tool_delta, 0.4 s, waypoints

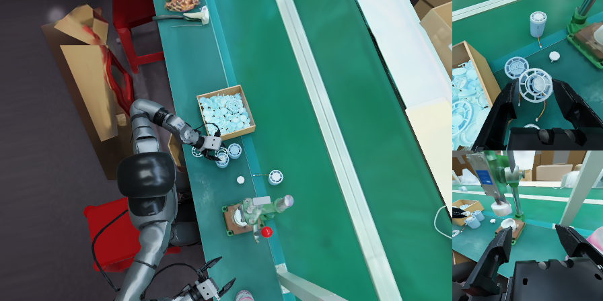R 1 1016 -96, 78 25 58, 59 6 -81, 72. L -17 1110 319, 74 64 -20, -27 2 -96, 50. Camera 1196, 0 96 28, 100 0 0

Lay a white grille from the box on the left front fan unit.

R500500500500500500501 L489516518504495493490
